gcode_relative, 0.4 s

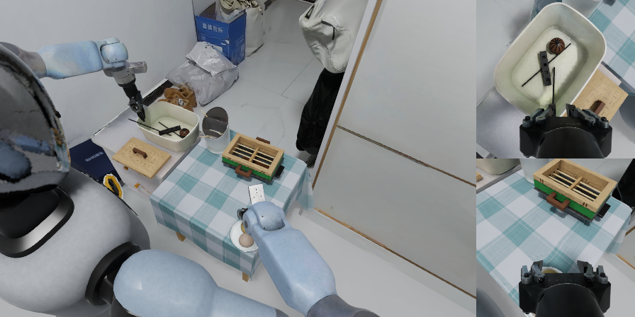R 423 -171 92, 44 32 -84, 65 -76 5, 67. L 542 428 141, 0 -14 -99, -77 -63 9, 21. Camera -26 -387 1001, 53 33 -78, 52 -86 0

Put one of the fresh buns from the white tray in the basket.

T1 G91 G1 X-20.4 Y-6.6 Z-7.3 A1.6 B-0.3 C-8.6 S67.0
T2 G91 G1 X1.4 Y2.4 Z-0.2 A0.1 B0.1 C0.3 S21.2
